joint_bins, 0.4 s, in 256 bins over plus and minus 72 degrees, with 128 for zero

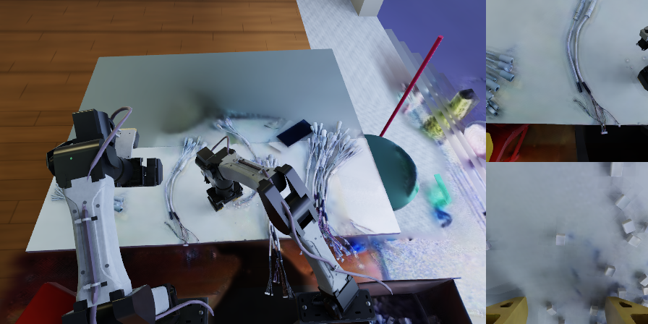R joints 41 136 107 -62 0 9, 337 69 12, -1 0 -100, 53 -85 -1, 46. L joints 13 76 97 -84 6 12, 270 277 317, 46 1 -89, 1 -100 -1, 94. Camera -113 25 908, 57 -2 -82, -5 -100 -1

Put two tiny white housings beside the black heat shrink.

128 129 130 126 128 128 10 128 128 128 128 128 128 255
